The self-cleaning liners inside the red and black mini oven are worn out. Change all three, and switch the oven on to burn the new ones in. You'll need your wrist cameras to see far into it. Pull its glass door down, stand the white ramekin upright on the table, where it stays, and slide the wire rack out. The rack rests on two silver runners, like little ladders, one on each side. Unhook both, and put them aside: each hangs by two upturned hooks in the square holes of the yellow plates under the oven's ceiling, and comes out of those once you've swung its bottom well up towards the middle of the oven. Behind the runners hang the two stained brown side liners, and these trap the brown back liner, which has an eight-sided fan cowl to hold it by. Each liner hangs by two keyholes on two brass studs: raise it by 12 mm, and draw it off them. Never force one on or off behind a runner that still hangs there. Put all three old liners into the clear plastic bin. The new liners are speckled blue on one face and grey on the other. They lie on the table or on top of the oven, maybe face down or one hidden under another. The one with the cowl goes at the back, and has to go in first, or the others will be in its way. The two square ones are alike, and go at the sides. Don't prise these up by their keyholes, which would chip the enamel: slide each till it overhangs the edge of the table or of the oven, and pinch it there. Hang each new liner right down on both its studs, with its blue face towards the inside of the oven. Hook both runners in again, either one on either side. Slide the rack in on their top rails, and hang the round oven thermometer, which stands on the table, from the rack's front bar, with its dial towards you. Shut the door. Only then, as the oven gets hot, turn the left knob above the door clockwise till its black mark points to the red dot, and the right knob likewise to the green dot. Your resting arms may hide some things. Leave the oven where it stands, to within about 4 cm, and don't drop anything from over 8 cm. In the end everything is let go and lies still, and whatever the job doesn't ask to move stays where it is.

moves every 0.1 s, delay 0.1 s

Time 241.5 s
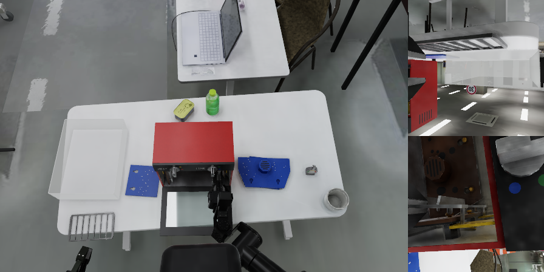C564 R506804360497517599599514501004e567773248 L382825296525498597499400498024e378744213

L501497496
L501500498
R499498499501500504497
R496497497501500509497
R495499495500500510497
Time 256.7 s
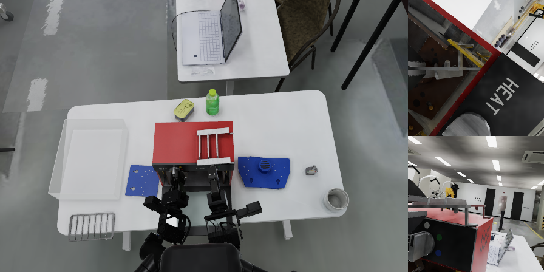C564 R499759347484501599515599501011e570772246 L468796360512512599576435499004e419775234

L503495500500500492497e497499504
L503495499499500492497e495499505
L504493500500500490497
L505491500500501488497
L503495500500500493497
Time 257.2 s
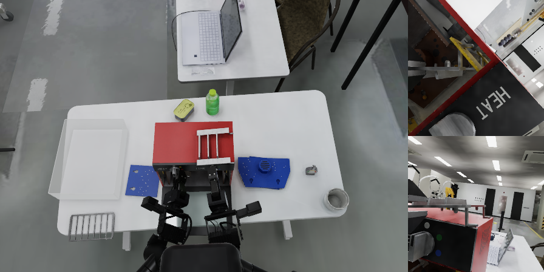C564 R499759347484501599515599501011e570772246 L470793359514510599562422500004e420775234

L502495500500500493497
L503494500500500490497e498500503
L503493500500500488497e497499504
L504495500500501493497
L503494500500501493497
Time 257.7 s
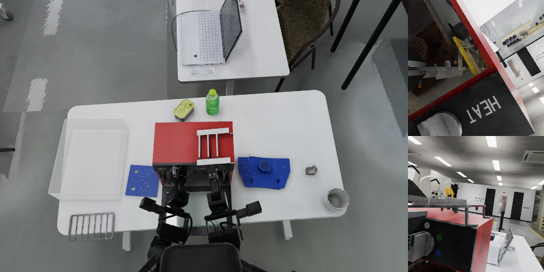C564 R499759347484501599515599501011e570772246 L471791359515508599550413500004e420775234

L502493501500500489497
L502492500500500488497
L503493499500500488497e499500501
L504494500500500488497e498500503
L505495500500501492497
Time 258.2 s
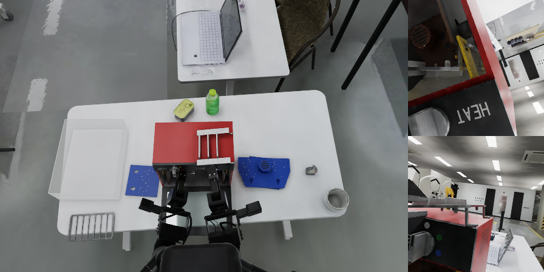C564 R499759347484501599515599501011e570772246 L472788359516505599530405500004e421775233

L506496500500501496497
L508498500
L510499500500500498497
L506499500
L506500501e496499509
